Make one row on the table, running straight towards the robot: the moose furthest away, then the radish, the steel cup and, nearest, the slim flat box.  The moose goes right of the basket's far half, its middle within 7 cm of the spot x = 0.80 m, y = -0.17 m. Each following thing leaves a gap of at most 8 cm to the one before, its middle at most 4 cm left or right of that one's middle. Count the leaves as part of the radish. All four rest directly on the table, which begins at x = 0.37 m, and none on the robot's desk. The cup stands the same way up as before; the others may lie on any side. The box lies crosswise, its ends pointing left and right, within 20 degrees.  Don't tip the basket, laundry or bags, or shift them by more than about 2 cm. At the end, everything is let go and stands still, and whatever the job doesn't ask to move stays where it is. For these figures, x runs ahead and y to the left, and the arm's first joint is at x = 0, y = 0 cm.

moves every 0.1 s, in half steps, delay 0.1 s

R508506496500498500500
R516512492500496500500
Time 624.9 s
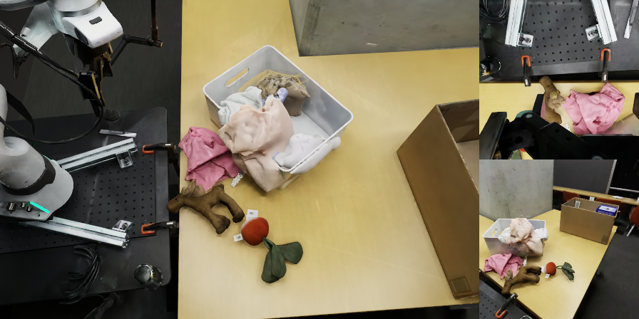C563 R420659374494599486498514599089e310590349

R536530482498490499500
R556544471500484497500
R580566455500478497495
R597580445500472497495
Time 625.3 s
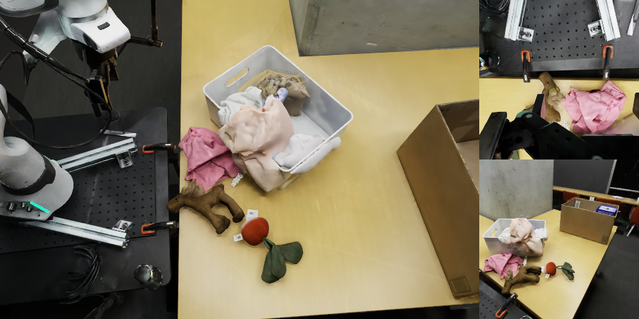C563 R424663373496599485494515599089e313588349

R613594437498468496493
R621602433497464498500
R626606434497464498495
R629608433498462499500
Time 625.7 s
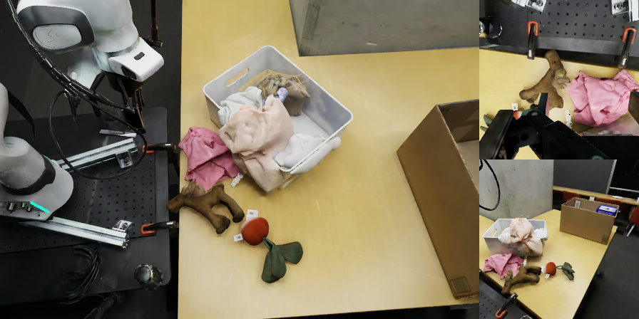C563 R442678363501599484477516596082e327581350

R627610435498462499494
R627612435498464499500
R624618440498466499500
R623622444500466497500
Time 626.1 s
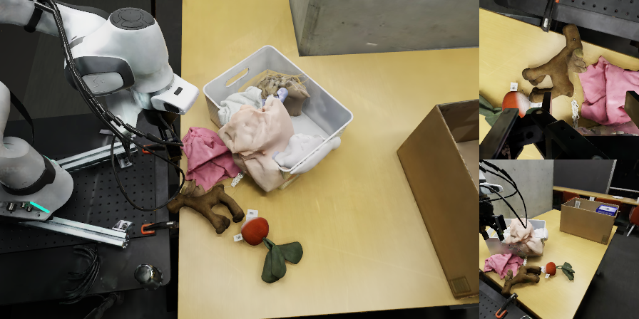C563 R456693355505599484463517592076e345577351

R610634452498470499500
R596646457498474499500
R571644470498482499500
R551638481500488500500
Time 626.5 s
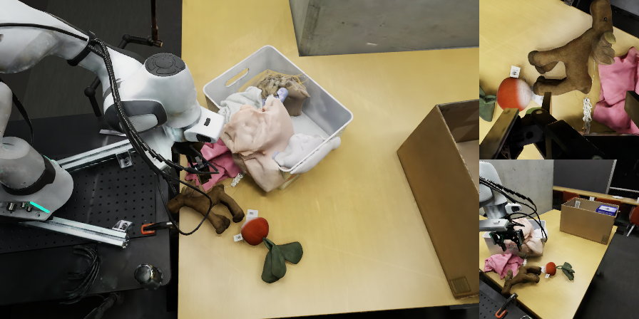C563 R469712349508599485452517586076e369577350

R535612489500492500500
R528586493
R526558495
R524538495
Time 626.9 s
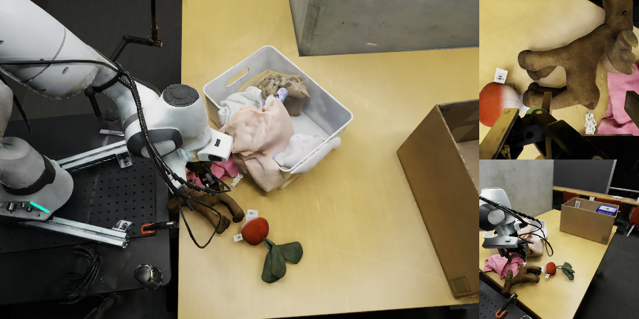C563 R471730347507599486448516584076e386582349

R522518494
R519506494
R516498495
R514496495
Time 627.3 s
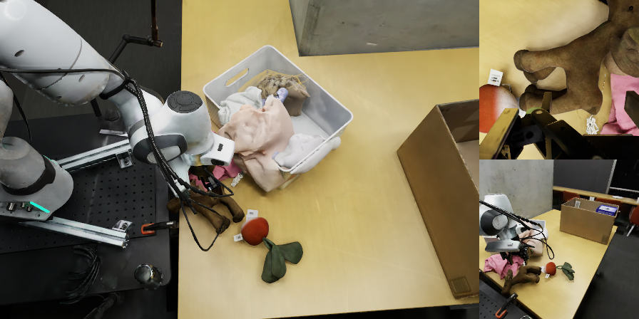C563 R472734347507599486448516584076e391584349

R514496495
R511498495
R507500498
hold
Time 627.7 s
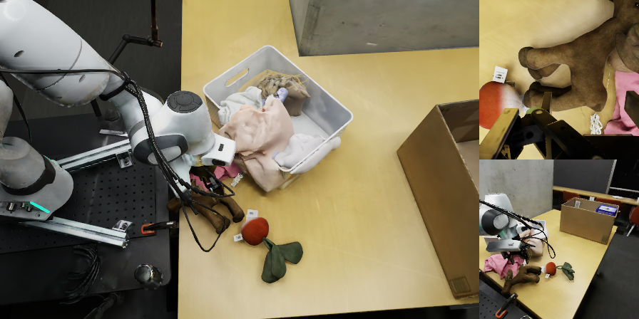C563 R474733347509599485448517584076e391584349

hold
hold
hold
hold
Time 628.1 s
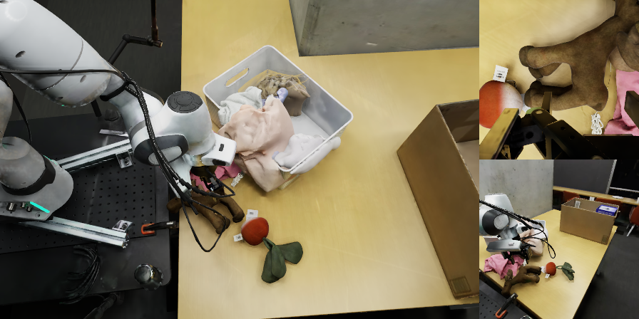C563 R474733347509599485448517584076e391585349

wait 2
R500510500
R502520501
R502546501
R503570502
R503584502
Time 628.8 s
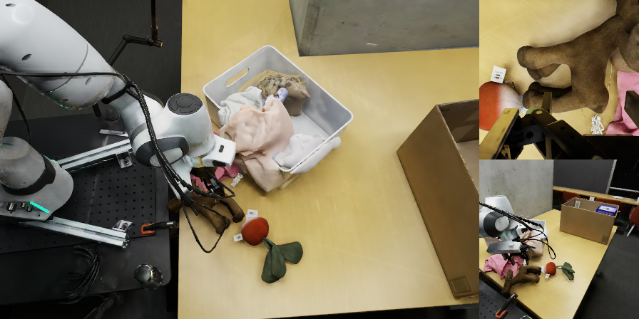C563 R474736347509598485448518584076e394586349

R503590502
R506580502
R507566500
R509546502
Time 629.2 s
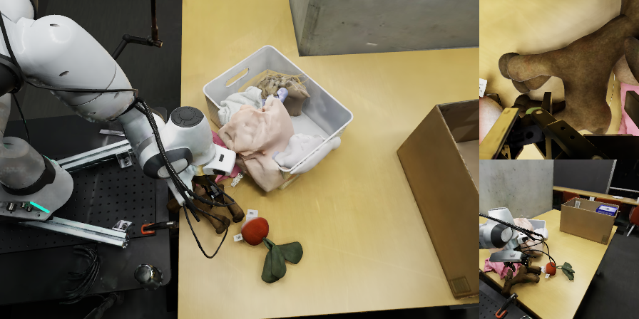C563 R474748347509599486448517584076e403592350

R507532500
R507518500
R504508501
R504502501498500499490
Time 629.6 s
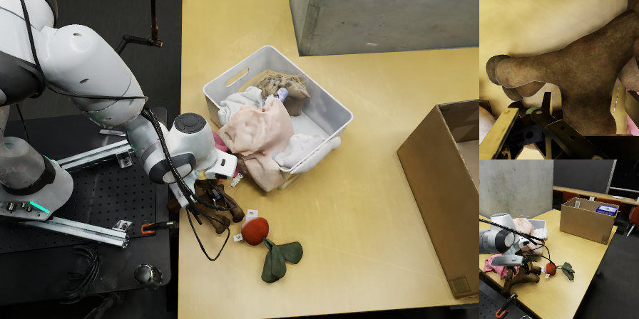C563 R474754347509599485448517584076e408596351

R503500500498500499490
R502498501501500498493
hold
hold
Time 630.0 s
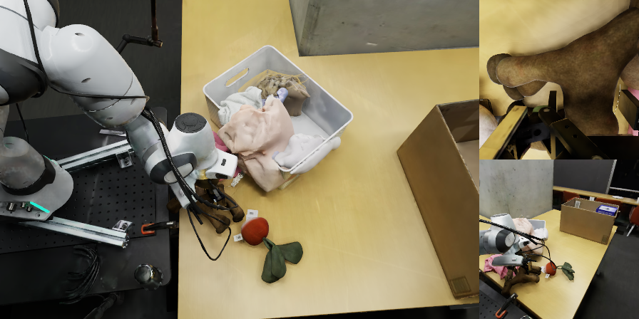C563 R475754347509598485448518583066e408596352

hold
hold
hold
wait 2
R497500500500500500460
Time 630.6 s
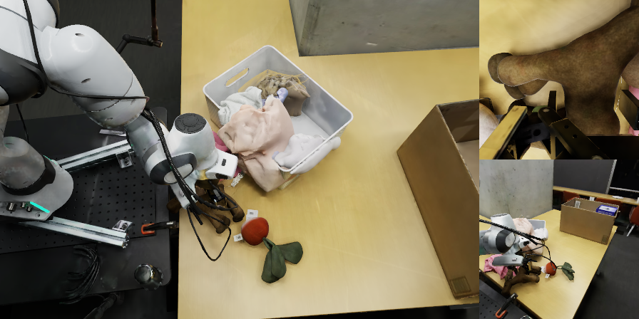C563 R475754347510598485448518584066e408596352

R496500502500500500460
R496500502500500500460
R496500502499500502460
R496500502499500502460
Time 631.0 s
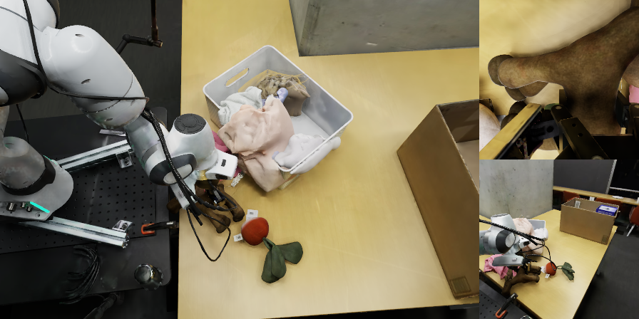C563 R475754347510598485448518584048e408596351

R496500502499500502460
R496500502499500502460
hold
hold
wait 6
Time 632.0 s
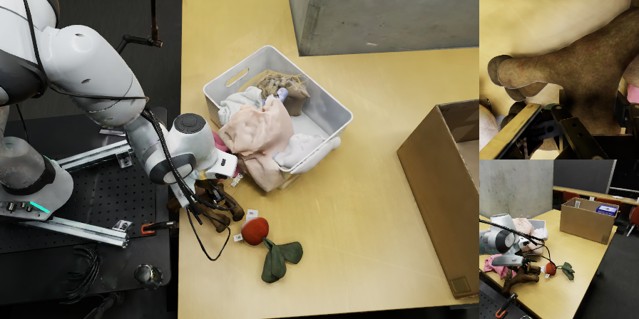C563 R475754347510598486448517584047e408596352

R500490497
R500480497
R500454497
R502428497
R504398495
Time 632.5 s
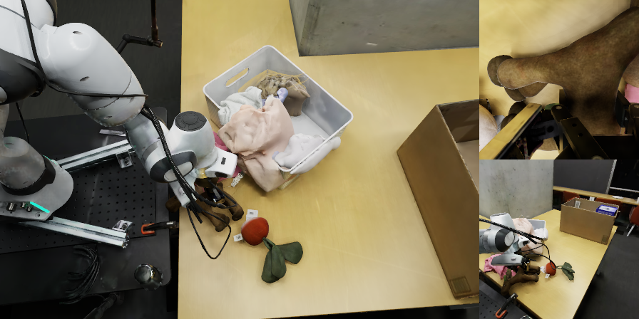C563 R474752348508598484448518583047e407595352

R502376494
R499380492
R494392491
R490418493
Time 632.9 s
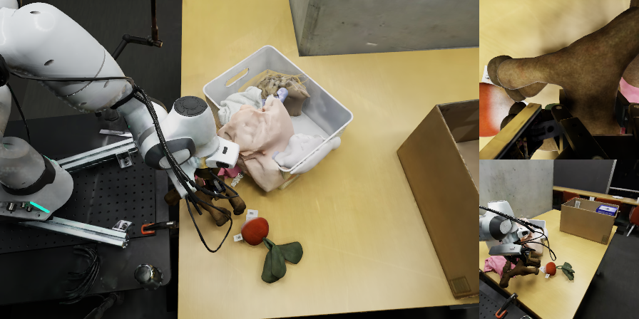C563 R476739348509598484449519584047e397588350

R492440494
R494464495
R496478495
R499486494
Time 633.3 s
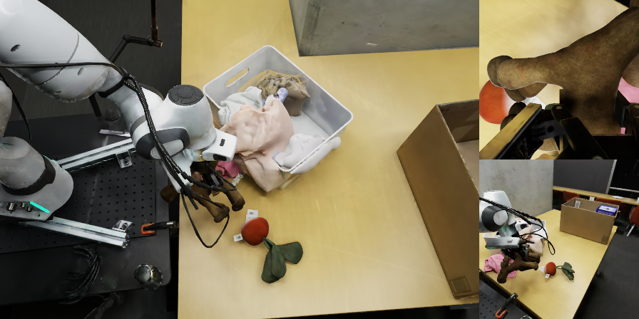C563 R475731348509598483449519584047e390584350

R501488496
R504488495
R505488496
R505488496
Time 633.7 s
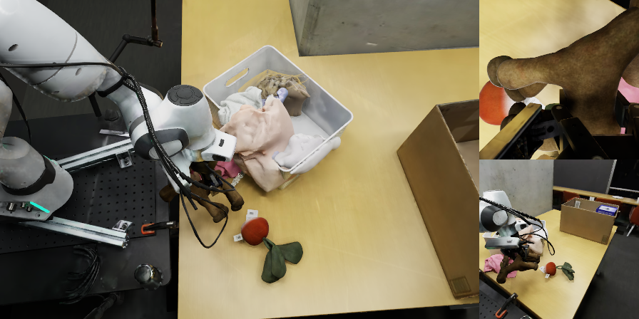C563 R474731347509598484448518584047e389583350

R502490497
R501494498
hold
hold
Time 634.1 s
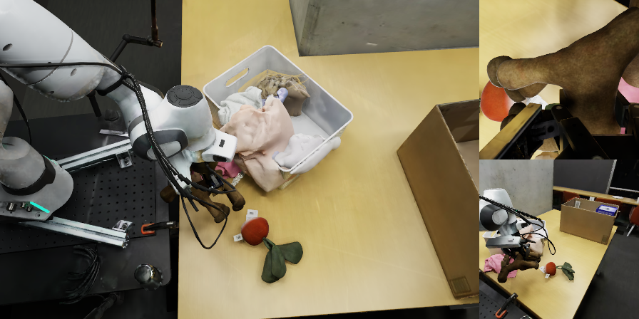C563 R475729347509598485448518584047e388583349

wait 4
R508502496500496500490
R517502490500490500490
R537502480500478500490
R559502471501468498490
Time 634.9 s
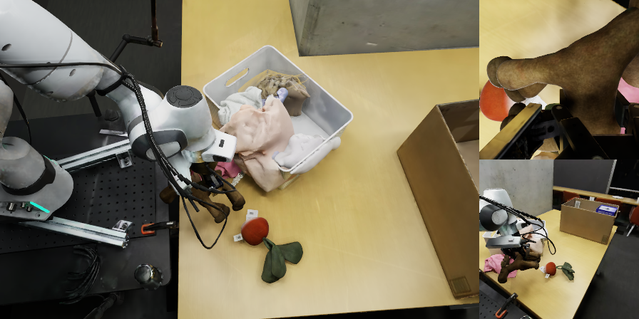C563 R475729346509598485445517582047e388583349

R590504459501454498490
R616510451501442498490
R642518445501428498490
R663524444501418498490
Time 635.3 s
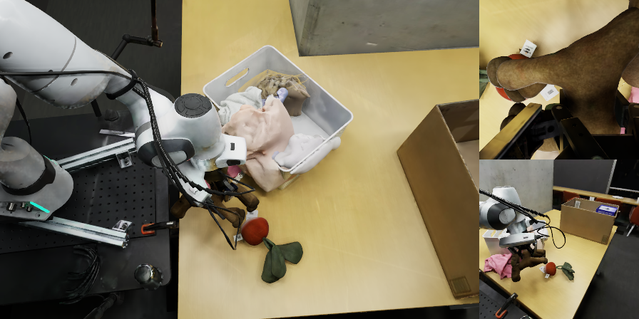C563 R484726340512598488427517567047e391585346

R677528449503410500490
R686532453503408500490
R692532462502406501490
R696534470503406500490
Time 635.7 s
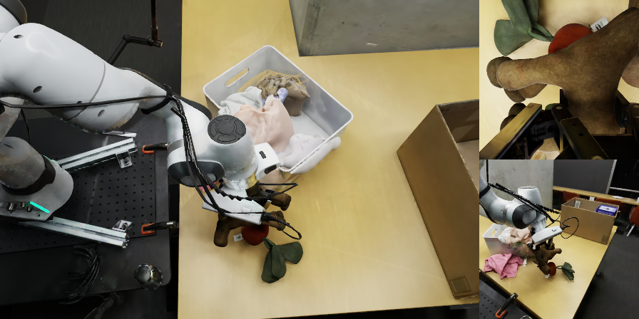C563 R505726332517598494405518527047e402592338

R700536478504408501490
R702538485504408501490
R698548487504412501490
R692560485504416498490
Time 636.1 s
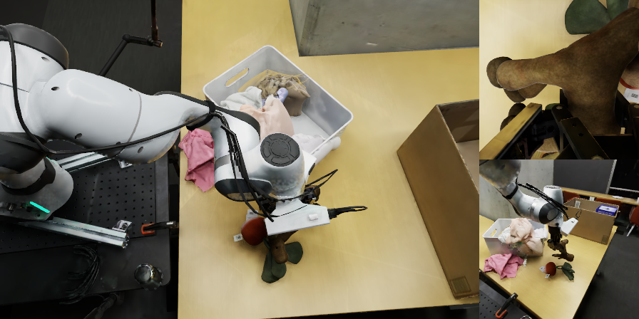C563 R529726329516599503404516479046e415607329

R669582483504430498490
R648602477501442498490
R616618474498462496490
R596618474496478492490
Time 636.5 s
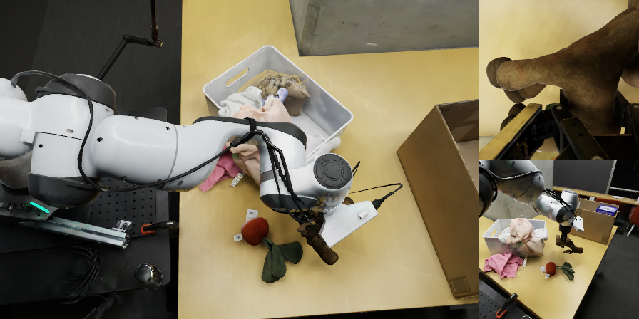C563 R547734329511599512418516445046e427629325

R570602472495490494490
R543594479495496496490
R527580483494500498490
R519568487491500498490
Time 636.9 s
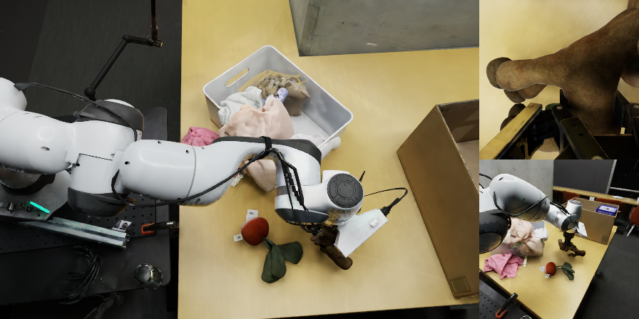C563 R555746328513598515422519440046e432647327

R514552488491500498490
R511540488491500498490
R508534489493502500490
R507532488492502501490
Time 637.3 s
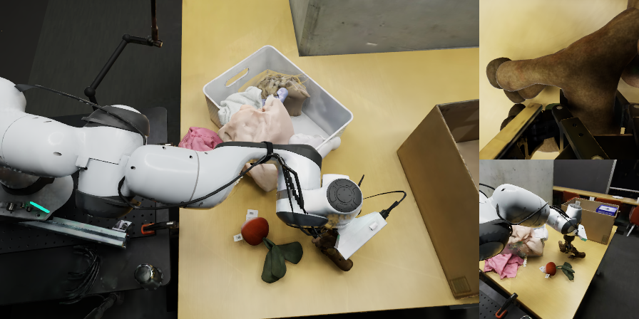C563 R557750327514598515423520440046e433653328

R505532489492502501490
R504534491492500501490
R504534491493500500526
R503534490492500501526
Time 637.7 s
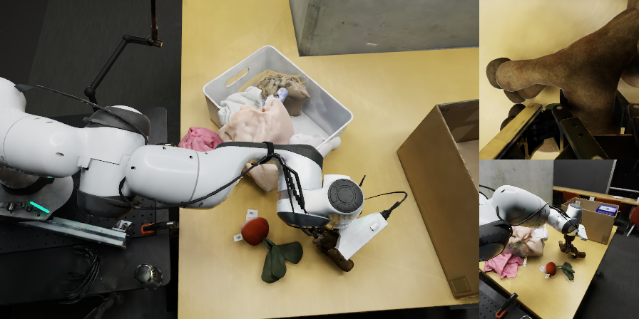C563 R557750327513598515423519440046e433654329

R503528490493502500526
R503520492493502500519
R503508492496502499511
R504500495
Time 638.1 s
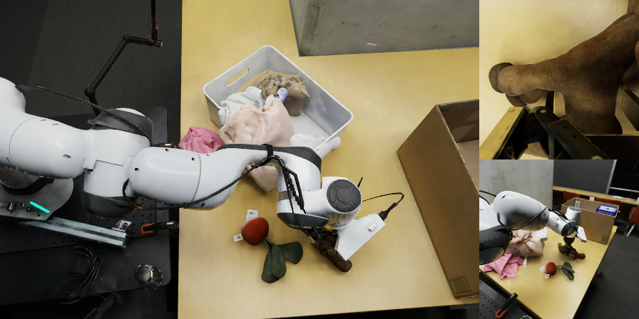C563 R557754326513598512423517439071e434657330

R502496497
R501496498
hold
hold
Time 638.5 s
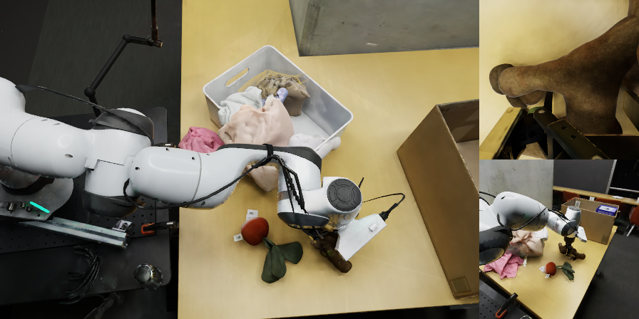C563 R558754326513598511423517439072e434658330

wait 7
R497486500
R497474500
R497442500
R493416500
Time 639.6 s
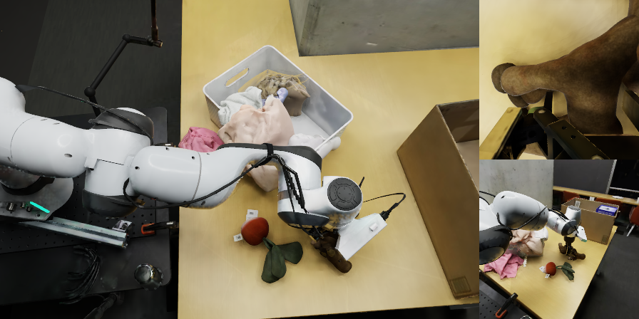C563 R558752326514598511422518439072e434655330

R472402501500508500500
R446402505500514503500
R405418512499526502500
R406446513500522503500
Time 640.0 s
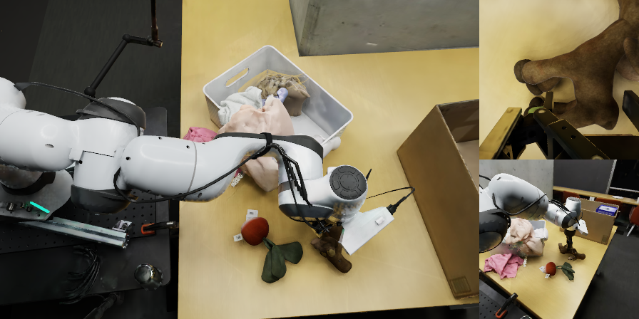C563 R558740326516598509420518443072e432645328

R374460516498530503500
R337478522496540505495
R308482528493550502495
R280486532492556504494
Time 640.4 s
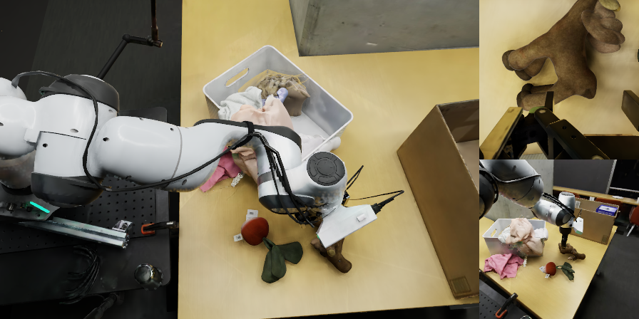C563 R547734328519598506411520458069e425625326

R253500539491558508500
R231518548493560512500
R229526552493560512500
R246514552491560508495
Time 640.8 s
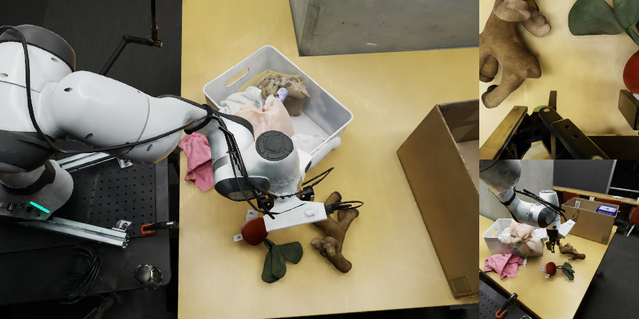C563 R522732331518598496402517487065e413604332

R273492549490562503495
R295478553492562501495
R307476560493562500500
R314478567493562500500
